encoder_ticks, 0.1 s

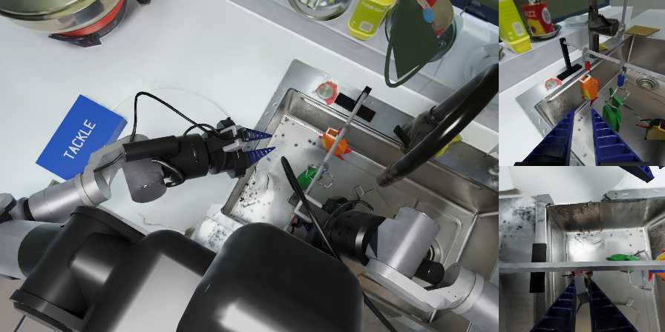R joints -59 -69 61 -140 107 -58 87, 237 -49 276, 3 54 -84, 100 -5 0, 17. L joints 13 48 -15 -136 52 26 112, 339 91 299, 65 -68 -33, -74 -67 -7, 25. Camera 116 23 1203, 17 9 -98, 47 -88 0
1371,1260,2744,452,3262,1392,3038,17,2193,2589,1876,497,2639,2346,3324,25

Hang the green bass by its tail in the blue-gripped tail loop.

1360,1291,2749,459,3276,1377,3060,0,2193,2589,1876,497,2639,2346,3324,26
